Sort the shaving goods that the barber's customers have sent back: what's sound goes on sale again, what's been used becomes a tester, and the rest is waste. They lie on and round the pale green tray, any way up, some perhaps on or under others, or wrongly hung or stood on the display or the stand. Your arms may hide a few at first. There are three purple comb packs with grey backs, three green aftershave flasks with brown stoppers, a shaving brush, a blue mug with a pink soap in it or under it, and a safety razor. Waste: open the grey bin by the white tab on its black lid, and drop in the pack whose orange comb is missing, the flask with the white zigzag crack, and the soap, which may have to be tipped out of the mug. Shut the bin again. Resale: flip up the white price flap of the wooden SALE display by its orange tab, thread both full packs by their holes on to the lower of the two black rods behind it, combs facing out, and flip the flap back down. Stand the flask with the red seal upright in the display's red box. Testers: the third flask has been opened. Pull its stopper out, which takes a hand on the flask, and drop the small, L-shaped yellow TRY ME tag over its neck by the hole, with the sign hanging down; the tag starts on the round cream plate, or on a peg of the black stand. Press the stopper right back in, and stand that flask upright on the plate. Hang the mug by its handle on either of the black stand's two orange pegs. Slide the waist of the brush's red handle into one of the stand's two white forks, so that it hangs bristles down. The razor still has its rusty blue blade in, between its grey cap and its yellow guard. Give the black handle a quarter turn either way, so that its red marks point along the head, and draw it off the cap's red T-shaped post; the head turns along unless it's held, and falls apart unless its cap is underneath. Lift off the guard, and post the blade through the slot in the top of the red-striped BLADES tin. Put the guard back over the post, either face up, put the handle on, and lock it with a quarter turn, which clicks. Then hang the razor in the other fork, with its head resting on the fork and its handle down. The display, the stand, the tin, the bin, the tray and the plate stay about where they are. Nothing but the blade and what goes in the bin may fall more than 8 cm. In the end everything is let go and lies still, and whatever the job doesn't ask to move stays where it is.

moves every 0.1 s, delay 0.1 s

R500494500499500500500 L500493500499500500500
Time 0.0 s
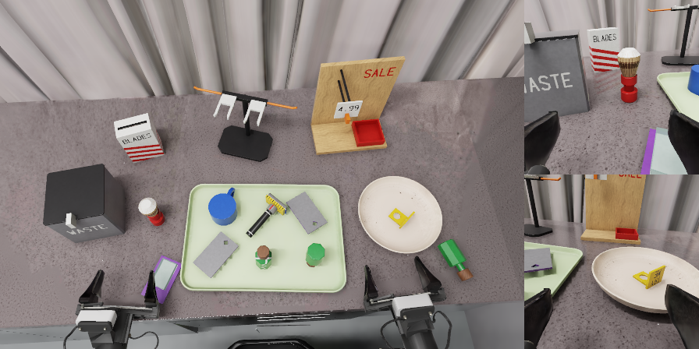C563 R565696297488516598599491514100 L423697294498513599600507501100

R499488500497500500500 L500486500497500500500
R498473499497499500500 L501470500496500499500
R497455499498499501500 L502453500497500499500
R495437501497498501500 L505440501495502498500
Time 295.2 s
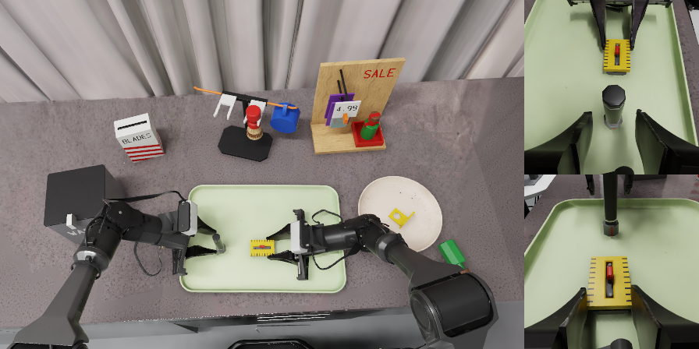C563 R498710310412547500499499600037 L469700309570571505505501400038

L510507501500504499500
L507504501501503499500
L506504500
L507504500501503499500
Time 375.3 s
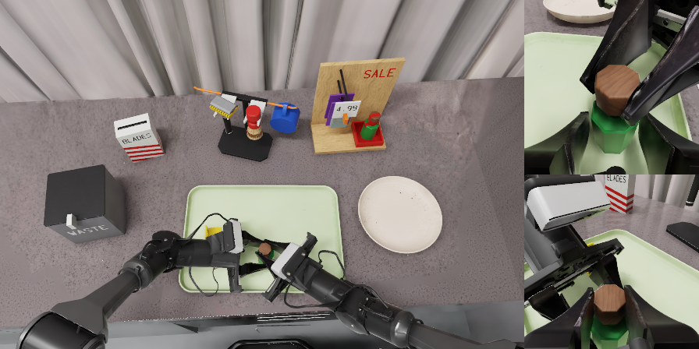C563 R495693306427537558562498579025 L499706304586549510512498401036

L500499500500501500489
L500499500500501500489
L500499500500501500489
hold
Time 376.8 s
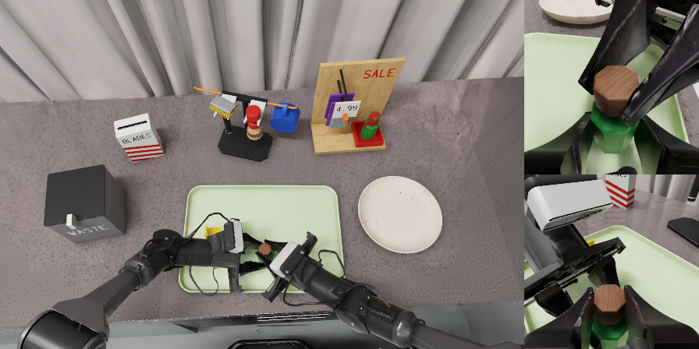C563 R495693305428541557561498579025 L499706303587549507510497401036

R501466501503500503490 L499502503
R500460502504501505490 L498503503
R499462503505501507490 L497503504
R498464503506501508490 L497504504501498502490
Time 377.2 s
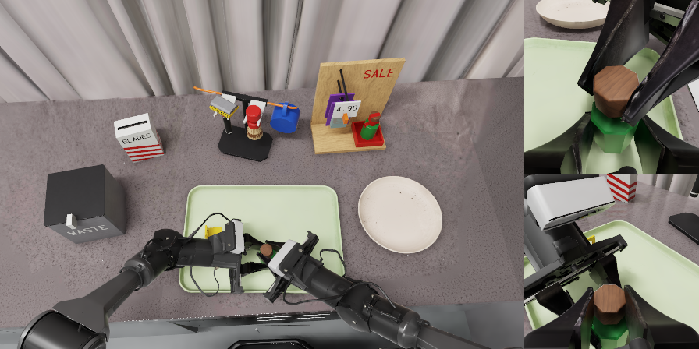C563 R496692305430546555561497579025 L500705302588548506509497400036

R498465504506501509490 L496506504501498502490
R498465504506501509490 L496506503
R498465504506501509490 L497505502
R498465503506501509490 L497505502
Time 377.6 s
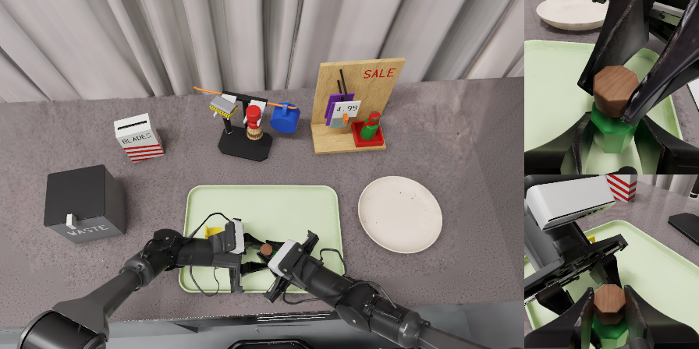C563 R496691305430546555560497580025 L500704302588547507508498400036

R498468503505501508490 L497505502
R498474504504501507490 L497506501498498502490
R500496502 L502499496497500498490
R500509500 L503499495497501498490
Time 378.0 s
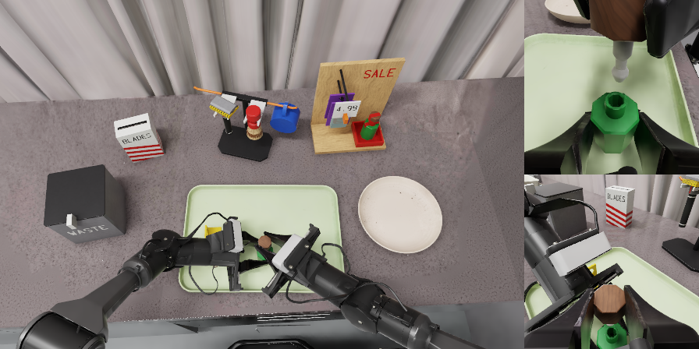C563 R495680306427536558562500579025 L498706305586550511512501401036

R500511499500500497490 L503499495498502499490
R500510500500500497490 L503499495
R500509501 L503499495
R500506500 L502499496
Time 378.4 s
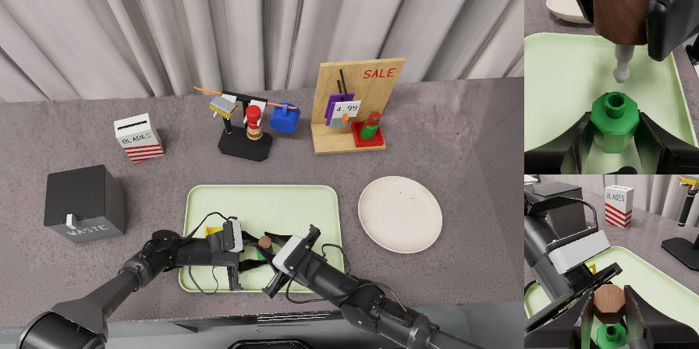C563 R495681306427536558562498579025 L498706305586550511513500401036

R500504500 L502499496
R500502500 L502499496
L502499497
L501499497
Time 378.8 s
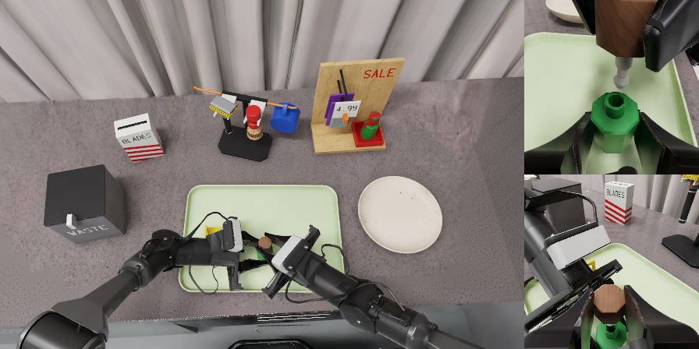C563 R495682306428537558562498579025 L498706305586550510512499401036

L501499497
L501499498
hold
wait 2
R512502500498502498490 L501499499500500500516
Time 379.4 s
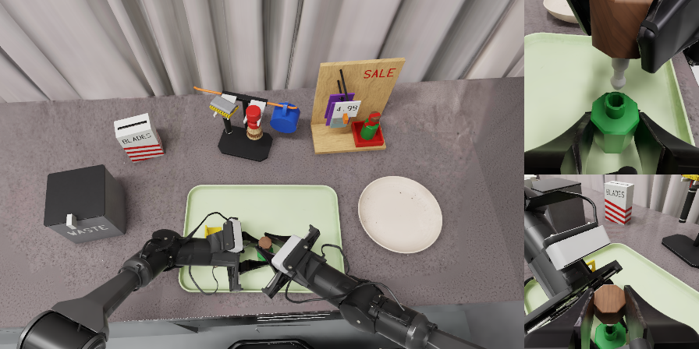C563 R495682306428537558562498579025 L499706304586549510512499401036

R523504501496504497490 L500499500500500500516
R535507502494506496490 L492494500500500499512
R543508504494509496490 L483488501
R541508504495509496490 L480485501501500498500
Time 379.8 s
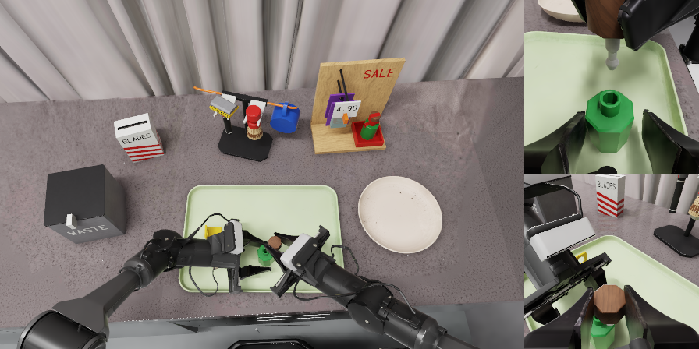C563 R502684307431541560566500576025 L498706303586550508510498401051

R540512503495510496490 L477483504504496497500
R541516503494510496490 L474483507506492497500
R543519504494512495490 L472484509508489497500
R530515502495508496490 L480487509507491497500
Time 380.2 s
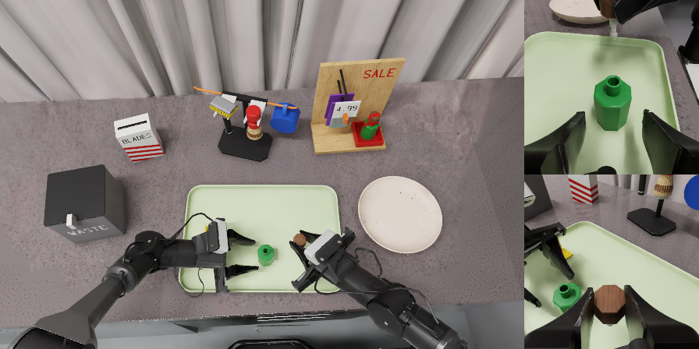C563 R517688309442547566575501566025 L489702303586549514515501401051

R526514501496508497490 L485491509507491498500
R527514502496508497490 L487493510508489499500
R532516502495510496490 L485494511509487501500
R533518502495510496490 L483495513510485502500
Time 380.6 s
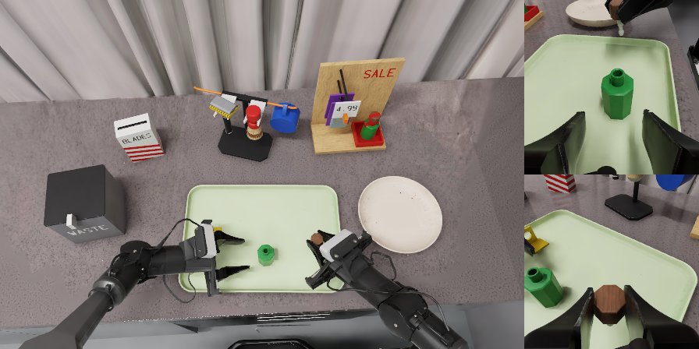C563 R525691310448550569580501560025 L486701303586547521521506402051

R522514501496507497490 L485497515510484503500
R512509500497503498490 L487499515510485503500
R505505499498501498490 L488500515509485504500
R503504498 L489500514509486504500
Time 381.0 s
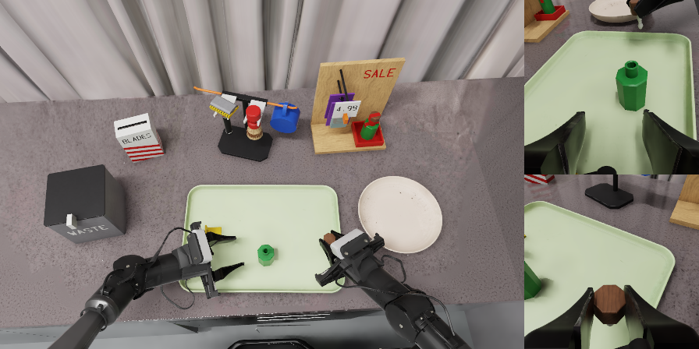C563 R531693311454553571584500554025 L482701305580547536533515407051

R502504498 L487501515510483506500
R502504499 L485503516512480509500
R502504499 L483504513512479512500
R502502499 L481504511510480515500
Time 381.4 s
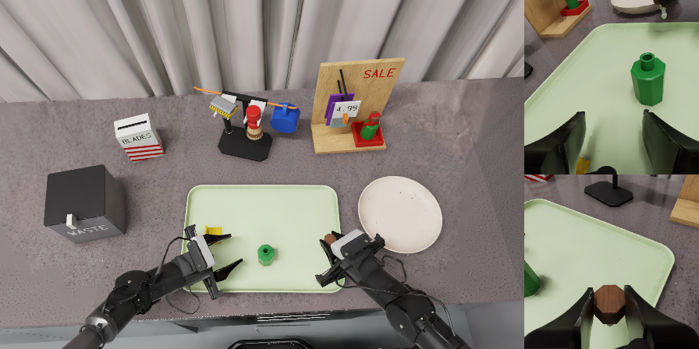C563 R531694311455554571584500554025 L480701308570548553545527415051

R501501500 L482503508506485516500
L484503506502489518500
L489498505498495517500
L492493507499497515500
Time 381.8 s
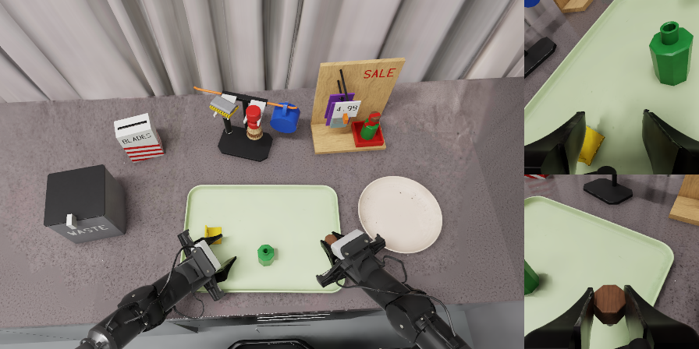C563 R532694311455555571584500554025 L474704309549557565553539425051

L496492504498502512500
L496490503494506512500
L496488503491510512500
L491485506489513511500
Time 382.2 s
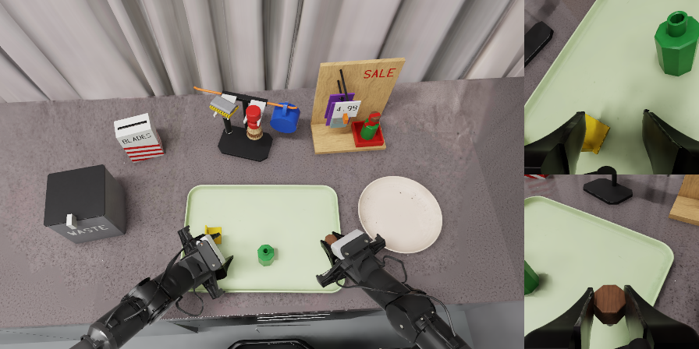C563 R532694311455555571584500554025 L473702309543569558546539420051

L486485508487515510500
L480487510486517508500
L476490511485517506500
L483495506489513504500
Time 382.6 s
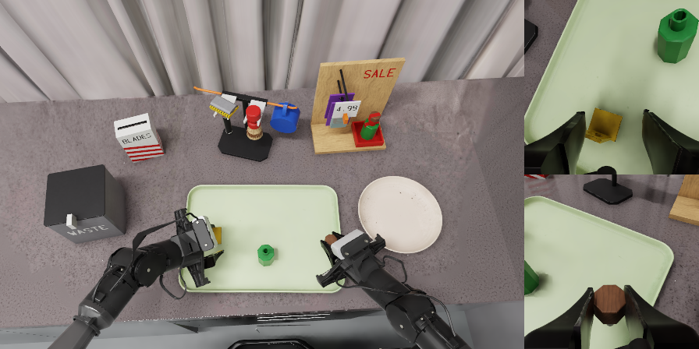C563 R532694311455555571584500554025 L468698312545578543533530410051

L484499504489513503500
L484502503488512502500
L484503502488511501500
L489504501489510500500
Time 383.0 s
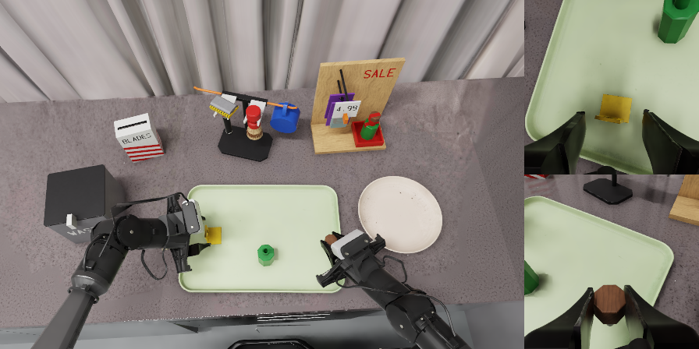C563 R532694311455555571584500554025 L462697315547584529521521405051

L493504500490508500500
L495503499491507499500
L495503499492506499500
L495502498492505499500
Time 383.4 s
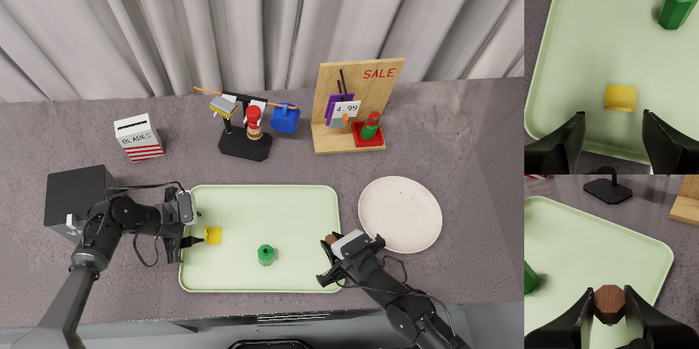C563 R532694311455555571584500554025 L459699318547586520515514402051

L496502497492505499500
L496502496492505499500
L498500494494505499500
L499499492495504499500
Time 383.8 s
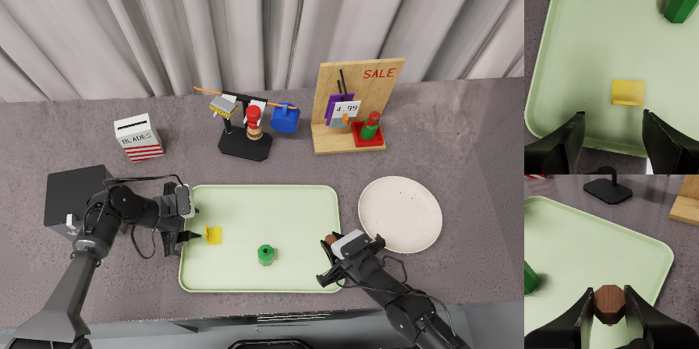C563 R532694311455555571584500554025 L457700320547587516514511402051

L500498490496504498500
L500498489496503498500
L500498489495503498500
L501498489495503498500
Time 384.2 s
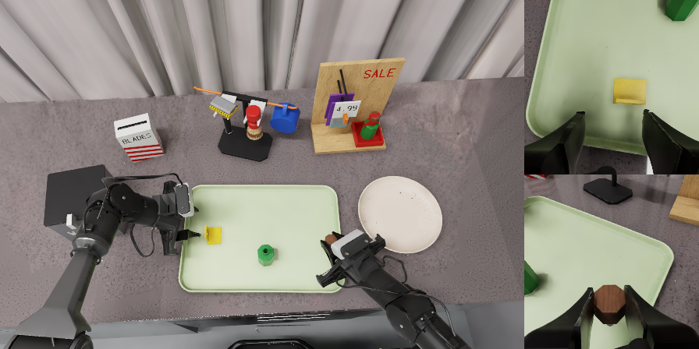C563 R532694311455555571584500554025 L457700321548587515513510401051

L501498490496503499500
L501498494497502499500
L501498497
hold
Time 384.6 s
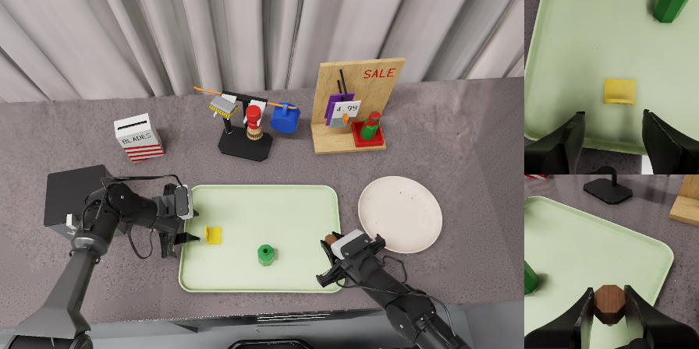C563 R532694311455555571584500554025 L457700318549587511511507401051

hold
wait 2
L505509499498502499500
L509516499496503499500
L509515499496503499500
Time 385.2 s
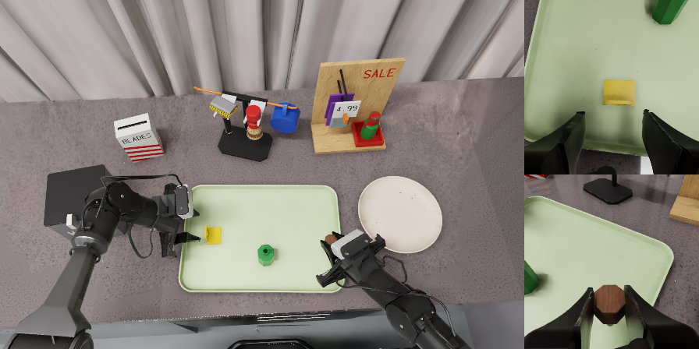C563 R532694311455555571584500554025 L458701319550586509510504401051

L509516499497502500500
L509515499
L509515499
L508513500
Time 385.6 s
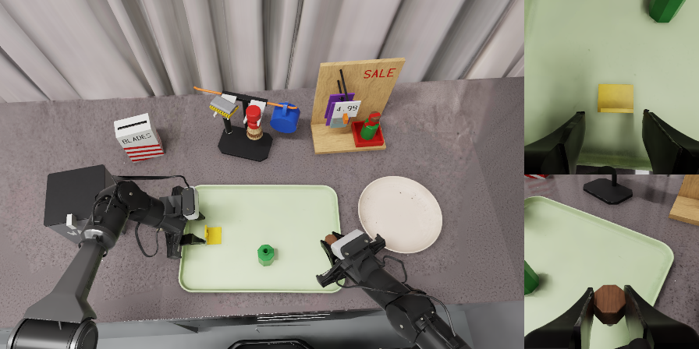C563 R532694311455555571584500554025 L461706318551586505508501400051

L505509500
L505508500
L505508499500500500500
L506510499
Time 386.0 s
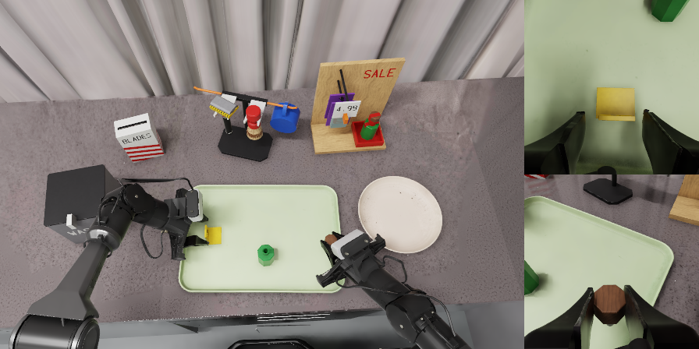C563 R532694311455555571584500554025 L462708318551586504508501400051

L506510498
L504508499
L503505499
L502503500
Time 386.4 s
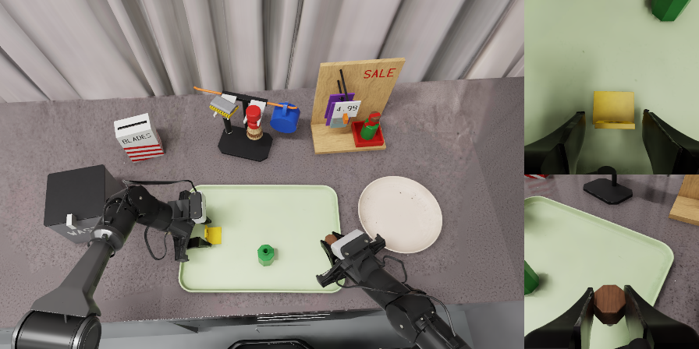C563 R532694311455555571584500554025 L463710318551586504508500400051

L501503500
L501503499
L501503500
L501502500
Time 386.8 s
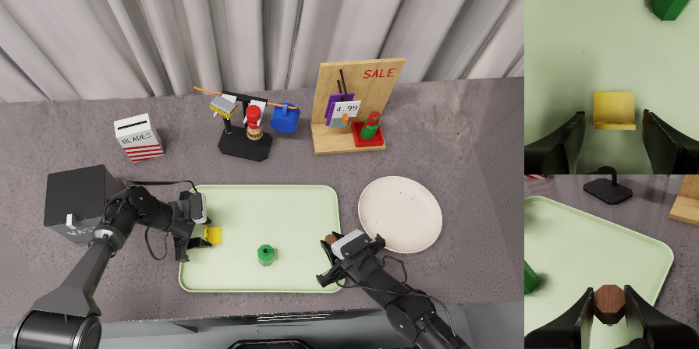C563 R532694311455555571584500554025 L463710318551586504508500400051

L501500500500500500467
L500500500500500500467
L500500499500500500480
L500500499500501500490
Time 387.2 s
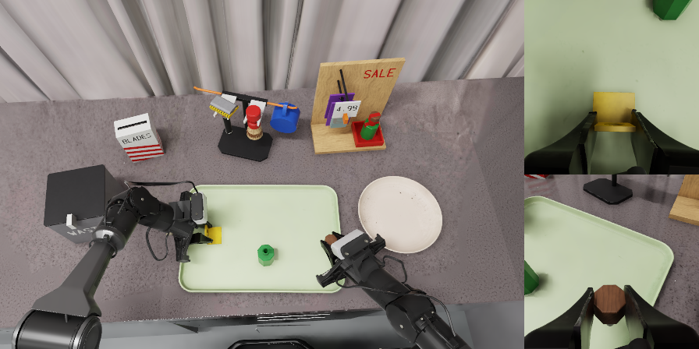C563 R532694311455555571584500554025 L463711318551586504508500400029

L500500500500500500490
L500500500500500500490
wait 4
R499501496496498498490 L500494499
R498503492493497496490 L499488499499498500490
R497504487490495494490 L499483499
R497506485488495493490 L499478499498497500490
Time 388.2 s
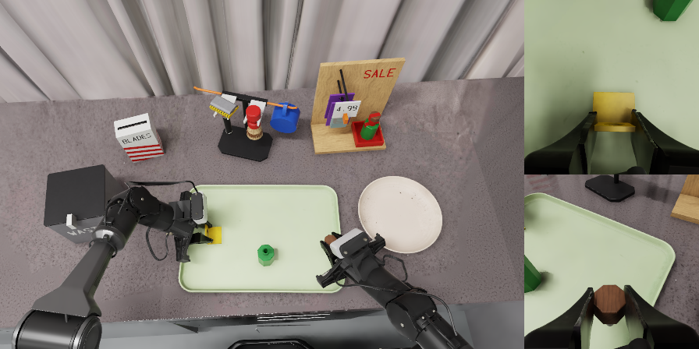C563 R531694310455558568583500555025 L464710318551586504508500400029

R493500481486493490490 L504472498497493498490
R489494479484492489490 L509468497496489497490
R484486479485490489490 L514472496493485495490
R480482480486490490490 L516477496490482494490
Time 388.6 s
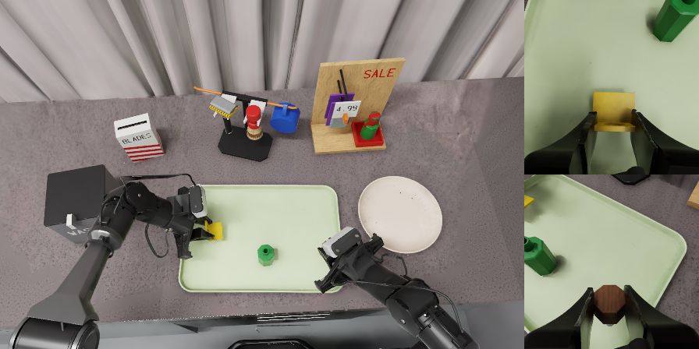C563 R529691305457570557579499561025 L465703318552585505517496401029

R486489485490493493490 L517483496487481493490
R494499490493496495490 L517484497485480492490
R500506493495499496490 L516485497485480491490
R501507494496499497490 L516486498484481491490
